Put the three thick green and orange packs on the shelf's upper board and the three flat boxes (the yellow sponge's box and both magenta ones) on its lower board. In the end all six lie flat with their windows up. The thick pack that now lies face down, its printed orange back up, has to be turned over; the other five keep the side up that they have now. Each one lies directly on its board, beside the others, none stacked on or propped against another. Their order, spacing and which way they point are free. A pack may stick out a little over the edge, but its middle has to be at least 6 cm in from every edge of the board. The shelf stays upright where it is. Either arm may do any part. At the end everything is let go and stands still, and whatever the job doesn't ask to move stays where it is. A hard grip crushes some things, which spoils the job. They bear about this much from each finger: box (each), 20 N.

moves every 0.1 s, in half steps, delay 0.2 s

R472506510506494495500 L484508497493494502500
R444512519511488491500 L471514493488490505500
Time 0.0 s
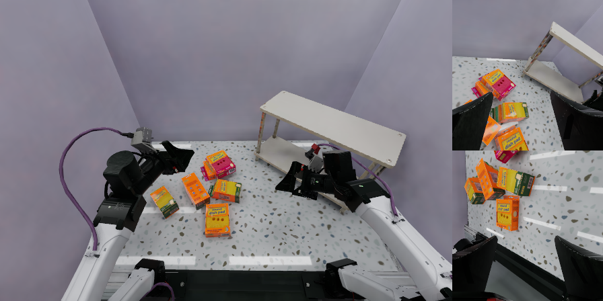C545 R553643347445562556579560512087 L465606361543503590581454463087

R420516530516482488500 L457520491483486507500
R440510532517490493500 L462508493488488507500
R442504539521494494500 L460500488489486509500
R438496540527496494500 L459492483491486510500
R417498540530492492500 L448490480490482512500
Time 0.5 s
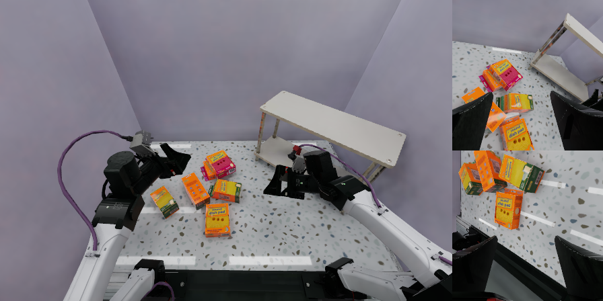C545 R542647348443564551581555522087 L460613360537515592584452474087

R434496532525492495500 L456490487493484510500
R437492535526496497500 L455494482493484510500
R434486539528498498500 L454496480492484512500
R414486537532496497500 L443496474490480514500
R426486530526496497500 L456488480495486511500
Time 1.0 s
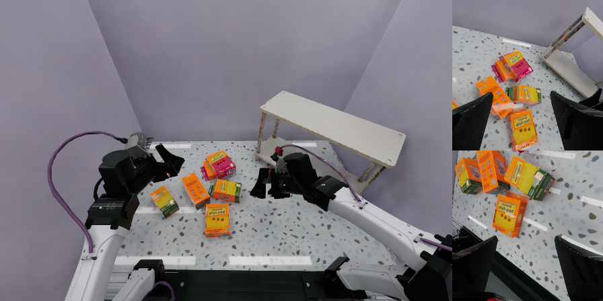C545 R529651350442562553582547533087 L453616358529526592587453486087

R429476535529498500500 L457488477495486511500
R425464540533500502500 L453494475492484512500
R408462541537498503500 L444496471490482514500
R421460535532496504500 L456492478495486511500
R423464535532498504500 L456494474492486512500
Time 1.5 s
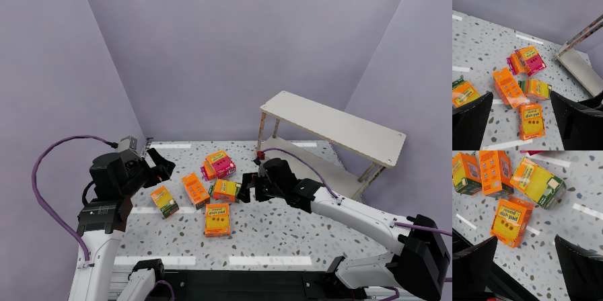C545 R515656351443561554582540542087 L445618354517534592590457499087

R423464540532500504500 L456498472492484512500
R404466540535498502500 L445498467490480514500
R420466530530498503500 L458492475494484513500
R422472529529500502500 L456492472492486512500
R422470531529502502500 L457496470492486512500
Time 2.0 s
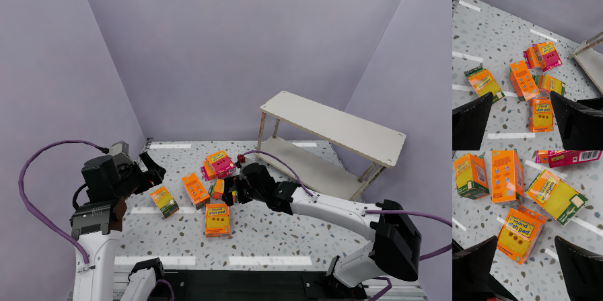C545 R500659352442558557581532550087 L436622349505543590591461513087

R404472534530500503500 L446500465490482514500
R420474528526500504500 L461496471492488512500
R424480525524500503500 L463496470492490512500
R422478529526502504500 L459494469490488514500
R403476529527500506500 L448498465488484513500
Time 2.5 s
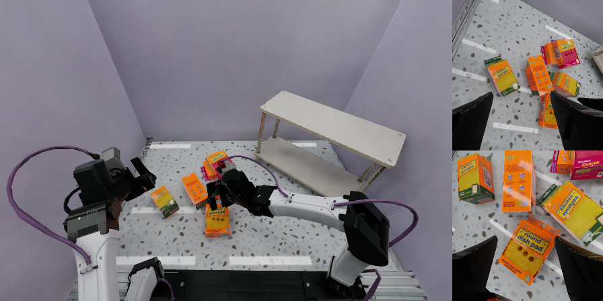C545 R488663353443556560581524554087 L429626345496551586591467524087

R420474522525500508500 L460494473490488512500
R423478521524500505500 L458498475490490512500
R420476524525502506500 L453502475488490513500
R400474528529502507500 L442504470485484514500
R420476522525502508500 L458496479490490512500
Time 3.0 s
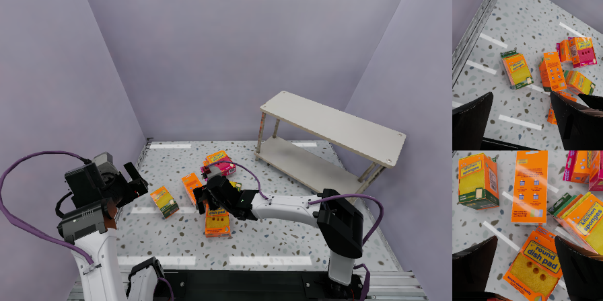C545 R475667354443552563580517557087 L421629339484557580589473536087

R424482517524500505500 L457496477488490511500
R421478518525502508500 L452494473488488513500
R401472522529502509500 L437496466485484514500
R420474516524502509500 L453494475488490513500
R422480510525500508500 L454496473488490513500
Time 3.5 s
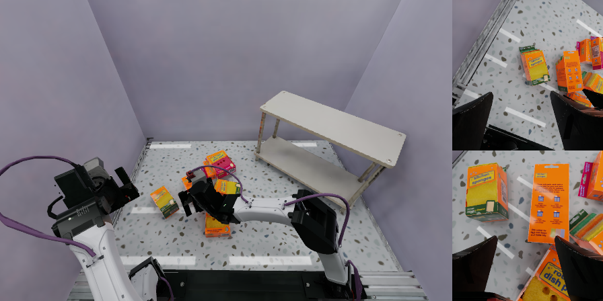C545 R460670356442547567579511560087 L412632334474564573586481547087

R424480510525502508500 L453494469488490513500
R412472515528502511500 L444494464485486514500
R424474510526502512500 L451490468488488513500
R438478504522502509500 L460490473488492513500
R448472507522504511500 L466488475490494512500
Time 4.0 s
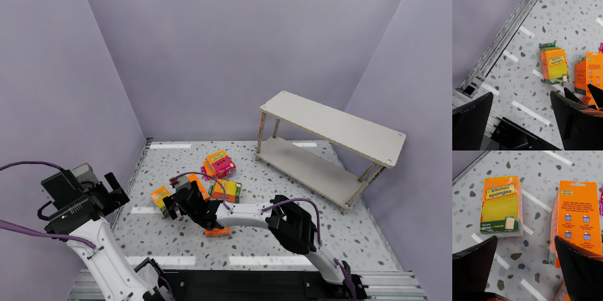C545 R446674355440540570577505563087 L404634329465569564582489556087

R448464512521506513500 L466486473490492512500
R453462509519504512500 L470484476493494510500
R458466506517504512500 L472484481493494508500
R465466504515504511500 L476484484495496509500
R467468505514504510500 L479484485495496509500
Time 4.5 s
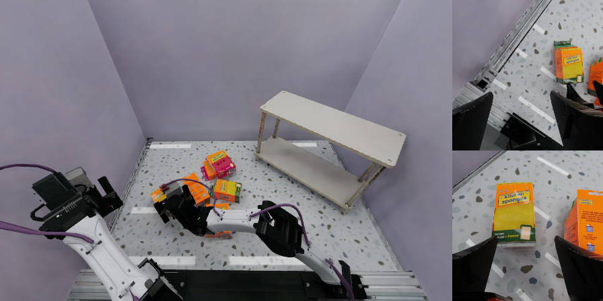C545 R439676354440534572577501564087 L399636325461572558579494561087

R469472505514504508500 L479484485495496509500
R469472505512504508500 L479484485496496507500
R472474504512502508500 L481484486496496507500
R478476504510502507500 L484482491498498506500
R484474504508502507500 L489480495500500506500
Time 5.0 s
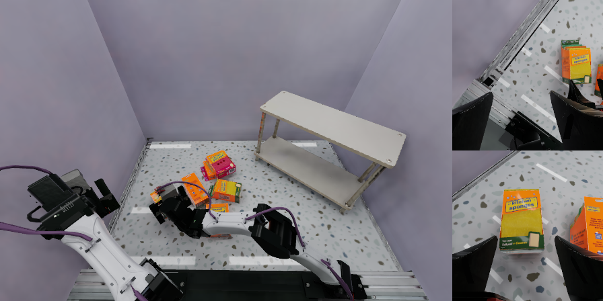C545 R435676354440531573577499564087 L396636323458573554578497563087

R486470504508504509500 L491480495500500506500
R486464504507504511500 L492478498500500506500
R486464504507504511500 L494478498502500507500
R486466504507502511500 L494482498
R488470505508502509500 L496492499
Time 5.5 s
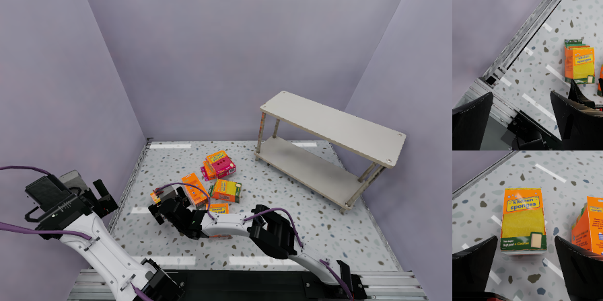C545 R435676354440531574577498564087 L395635322457572554578499563087

R493480502505502506500 L499496498
R498492501
hold
R502506501
R500506500
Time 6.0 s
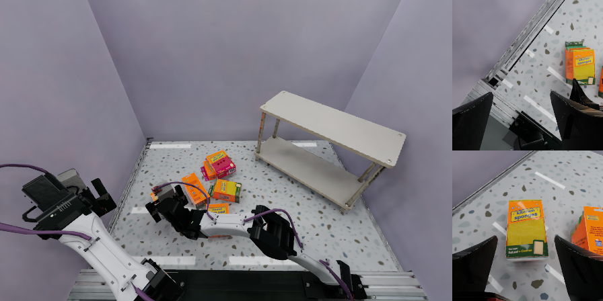C545 R433672355440525576578500563087 L395634322456572554578500563087

R500504500
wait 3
R499504502500494500500
R499506504498488499500
R490516514499488498500
R483524520498490499500
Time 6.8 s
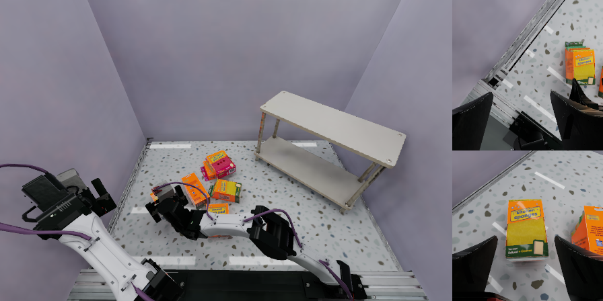C545 R433672355439525575578499563087 L395634322456572554578500563087

R484532524500494500500
R490540526
R495542524
R492536520
R488528519
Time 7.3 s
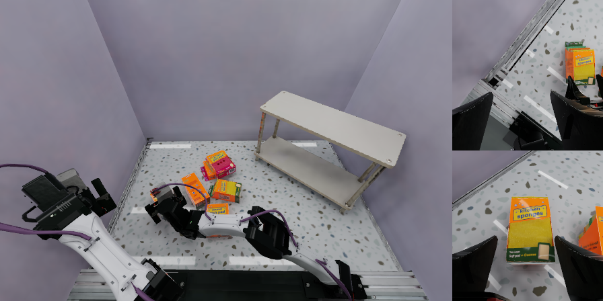C545 R430679356437527573576498566087 L395634322456572554578500563087

R488522519500496506500
R490518520500496506500
R494510519500498506500
R494506519
R494504519
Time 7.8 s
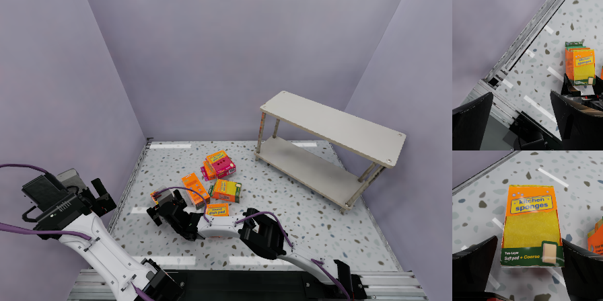C545 R429686357437528573575498566087 L395634322456572554578500563087

R492506519
R494510519
R497510518
R499506516
R500500515
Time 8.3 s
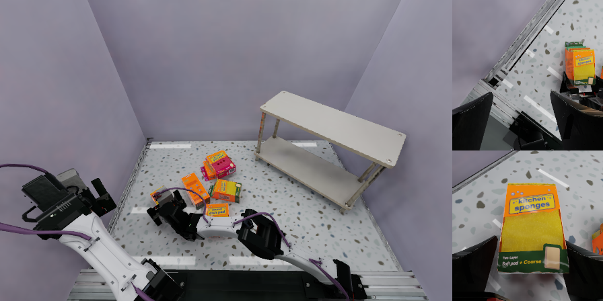C545 R428688358437527573575498566087 L395634322456572554578500563087

R498494512501496504495
R498492512501498504495
R498492512501498504490
R500494513499498504490
R498494512499498504490
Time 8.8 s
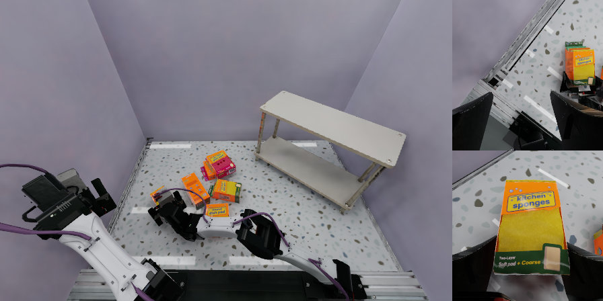C545 R428689358437527573575498566081 L395634322456572554578500563087

R500496508499498502490
R497496503499498502490
R496496499499498502490
R497496497499500502490
R497496497502500501495
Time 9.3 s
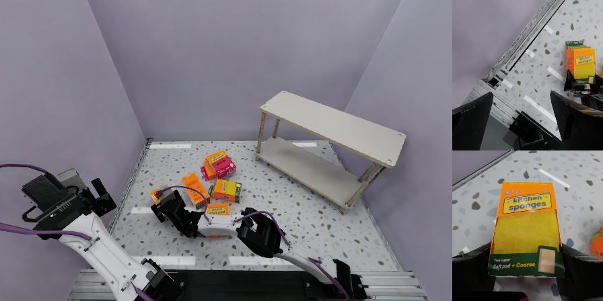C545 R428689360436527572575499567067 L395634322456572554578500563087

R499496498502500501495
R499498498500500500495
R501498498500500500505
hold
hold
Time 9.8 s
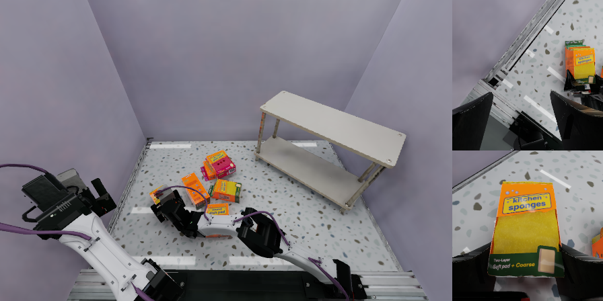C545 R428688360436526572574500567067 L395634322456572554578500563087

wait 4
R501470502
R501438504
R517402520499506498500
R530366532499510496500
R554340550499516496500
R550348549502516501500
R564346559502520501500
R578358561501524498500
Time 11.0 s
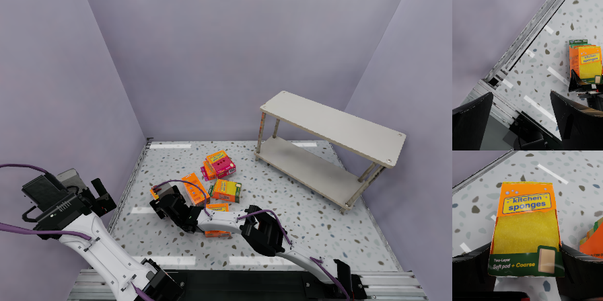C545 R431678364439531573576497565067 L395634322456572554578500563087

R595372560498526491500
R609372560497528491500
R589388544497522495500
R592382542499522498500
R596378535499522498500
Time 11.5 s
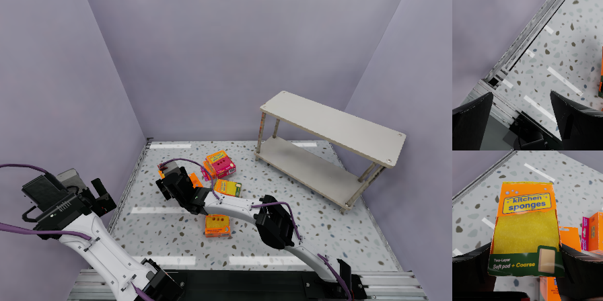C545 R444662375449533580583494555067 L395634322456572554578500563087

R609376533495524494500
R589390525497520497500
R597382525498522499500
R604382521500522500500
R618380519498524499500
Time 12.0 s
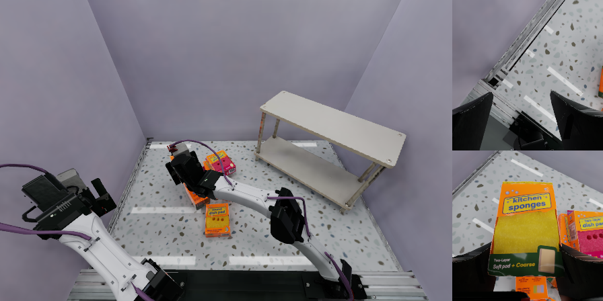C545 R456647382458535583588492548067 L395634322456572554578500563087

R596398514500520500500
R604390517501522502500
R607388518503522503500
R619384519501524502500
R600398516503520505500
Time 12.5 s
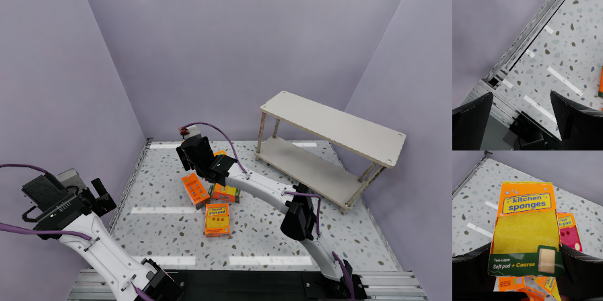C545 R469634386466536587591491540067 L395634322456572554578500563087

R607386520506524508500
R613388521508524509500
R621384528512528508500
R635378537514530510500
R610398525512526508500
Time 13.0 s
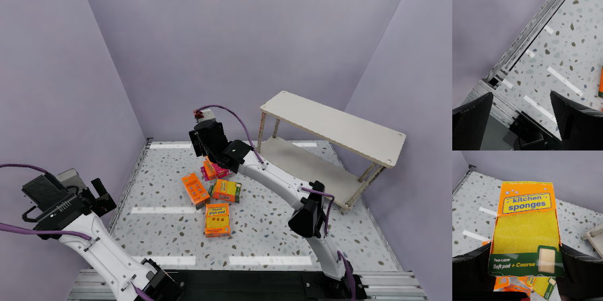C545 R484620393474533591595493530067 L395634322456572554578500563087

R611398521512526508500
R613402520512526508500
R617412521511524505500
R623416521511526505500
R624418519511526503500
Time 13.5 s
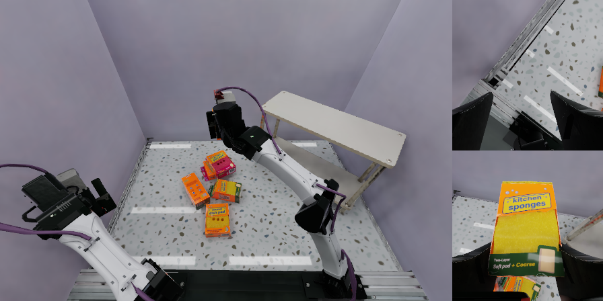C545 R500607401485526596599497516067 L395634322456572554578500563087

R618422511510526503500
R611428506508524502500
R609434506508522502500
R616444504504524501500
R620454503502524501500
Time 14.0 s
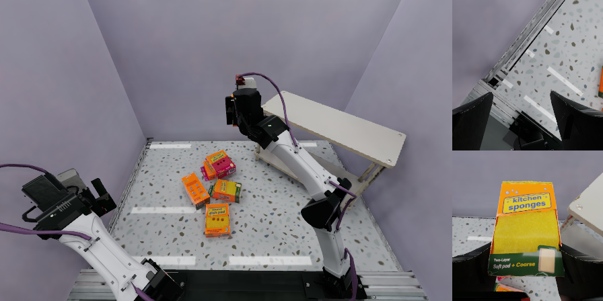C545 R518598408498520598600500502067 L395634322456572554578500563087

R618456498500524500500
R617458494500524500500
R618458490500524500500
R617462487499524502500
R620466484499524502500
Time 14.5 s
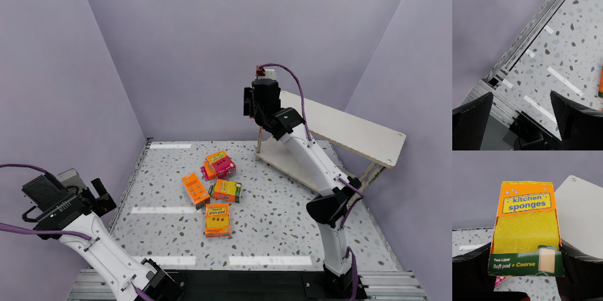C545 R536595413511520597599499489067 L395634322456572554578500563087

R620470482498524501500
R618476481496524501500
R592484480496518501500
R587500480493518502500
R588504479493518502500
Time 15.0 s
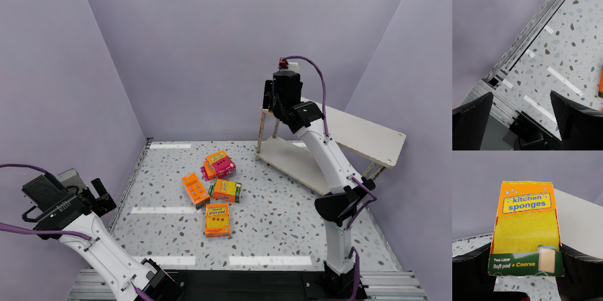C545 R556591416523521595597499476067 L395634322456572554578500563087

R592506478493520504500
R584502479494518505500
R566510482495514503500
R548520481495510503500
R537524482495506503500
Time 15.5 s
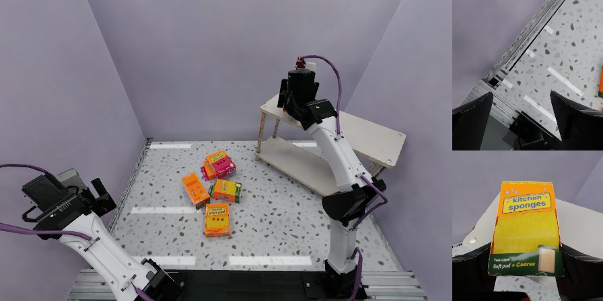C545 R570593416533523591594499466067 L395634322456572554578500563087

R533510487501506504500
R526492489505504506500
R518488489507502506500
R510490486507502506500
R508496486507500506500
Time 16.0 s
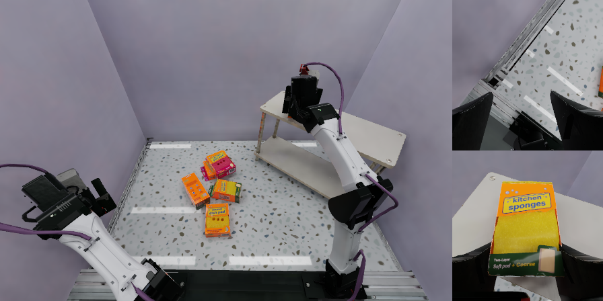C545 R575600416536527589593496463067 L395634322456572554578500563087

R510498488507500506500
R510494488507500506500
R510496488505500506500
R510498488
R508498488
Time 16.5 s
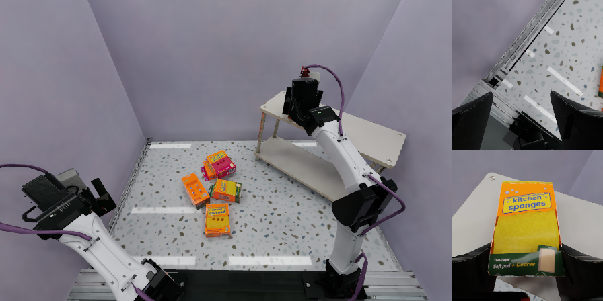C545 R575601416536526590593497464067 L395634322456572554578500563087

R508498488
R508498488499502502521
R508498486499502502521
R508498486499502502517
R508496488
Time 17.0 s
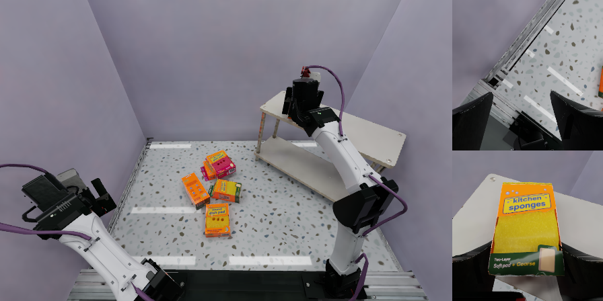C545 R575601416536525590593498464086 L395634322456572554578500563087

R507492490
R506494493
R504500495
R501506498
R500508500
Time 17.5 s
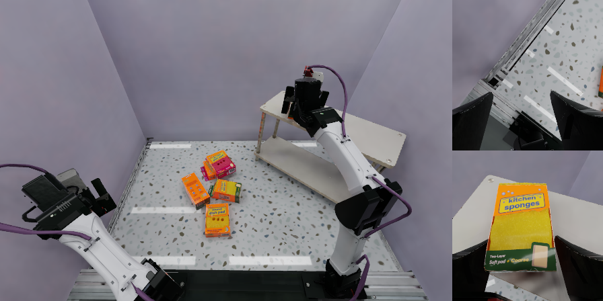C545 R576600415536525590593500463087 L395634322456572554578500563087

R500510500
R500508500
R500508500
R500506500
R500506500
R500504500
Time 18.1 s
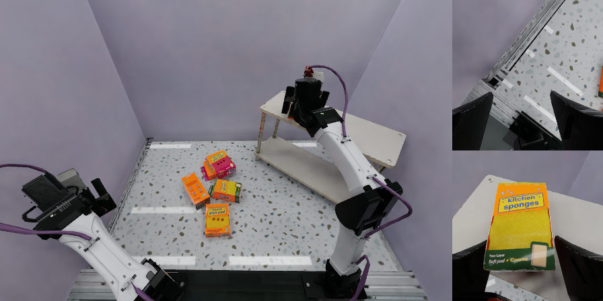C545 R576600414536525590593499463087 L395634322456572554578500563087

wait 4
R493482488
R487464473
R479442452 L509510517498502493500
R473422437 L519518533498504487500
R470430439 L525522541497504482500
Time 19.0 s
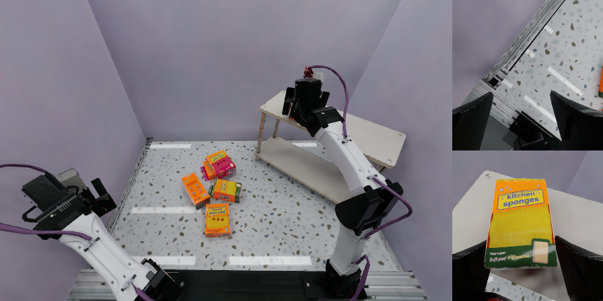C545 R576598412536527589593498463087 L395634322456572554577500563087

R463458430500494500500 L528528546496504480500
R458484425496490501500 L527528544496500480500
R451496420492484500500 L527526542496500480500
R443506439492472500500 L536528546494500479500
R439520461491462502500 L543534553492500479500
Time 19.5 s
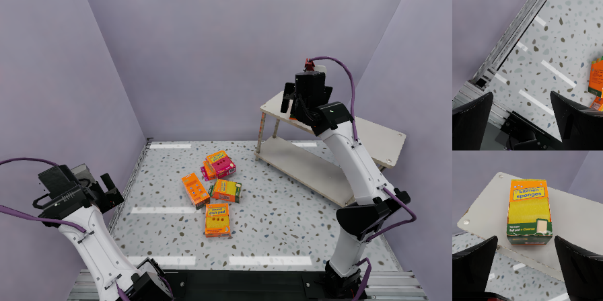C545 R568591400530528591595498469087 L400638330467577554581493559087

R433542480487452500500 L550536557489500480500
R421546491487444500500 L554538558487500479500
R411540496494440500500 L553536554484498483500
R409534496498438501500 L553534554483498487500
R406530493501436502500 L555530552482498490500
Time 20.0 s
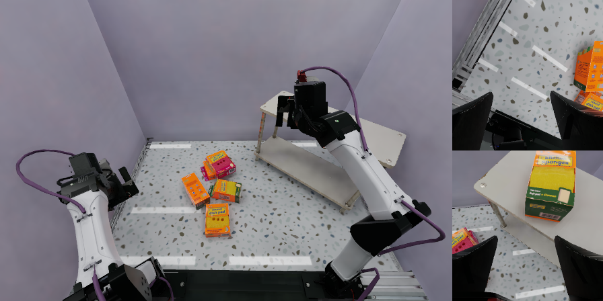C545 R559600393509539592600495492087 L411646341482586548582487555087

R404524494503436503500 L555526554483498495500
R401528495505436504500 L551522551484498499500
R401534497508438502500 L548522548483498501500
R416522500510450503500 L531512535487496502500
R420522497510450503500 L532512533489496503500
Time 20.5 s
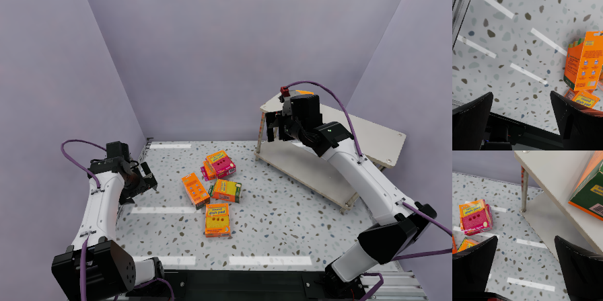C545 R547613391480546587597496525087 L422654351488592537585490552087

R420520495511450503500 L537514530489498503500
R428518495511456503500 L536510526491498503500
R430530489509454505500 L543516530491500503500
R429530485511452505500 L543516532490500505500
R436526485511456505500 L535512529492498506500
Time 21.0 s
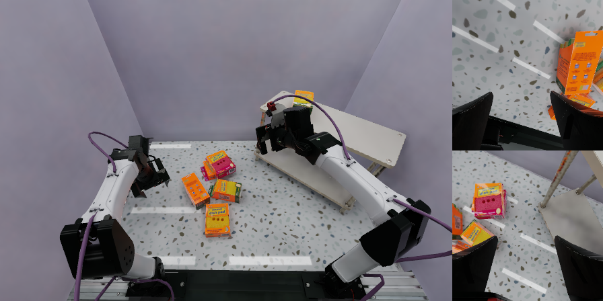C545 R538624389462549578589496546087 L430658357489594531586493550087

R436530483511454505500 L538512532493498504500
R432528484512452508500 L540512533494498505500
R434528484512454508500 L538508532496498505500
R432536484510452507500 L540510533496498505500
R427540484510450507500 L544512534496498505500
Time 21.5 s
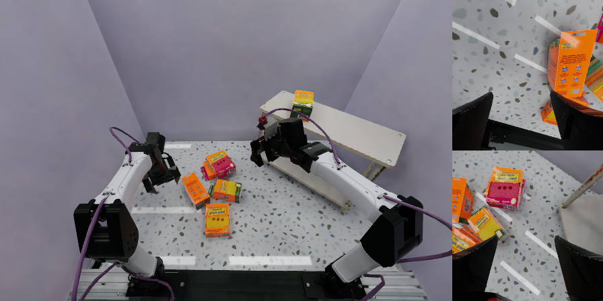C545 R531637385445552566576498565087 L438661364488595528587497549087

R427544486510452507500 L540510535496496505500
R426560484507452506500 L541512537496496505500
R422572481505450506500 L541514536496496505500
R425572479505452506500 L538512532496496505500
R426572476504450507500 L541514529496496505500
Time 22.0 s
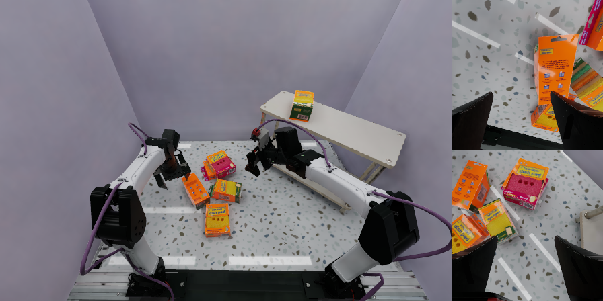C545 R524647381431550552560500580087 L447664371488596526587498549087

R428568474506450508500 L539514529498496506500
R430564475506452508500 L538514526498496506500
R441546480508462509500 L526508516498496506500
R448538480506466508500 L523506515498496506500
R454532480505468510500 L517504513498496506500
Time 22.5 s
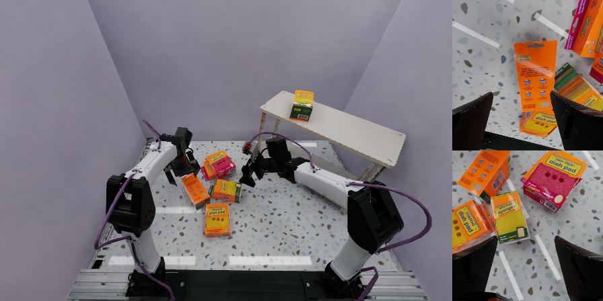C545 R516660377421550535542502591087 L455668376487596525587499549087

R456532480505470510500 L517504513498498506500
R458536479504472507500 L514506510496498505500
R460536480502476507500 L513506504496498505500
R462528482503478505500 L511504503496498505500
R465524483502478507500 L510504501496498505500
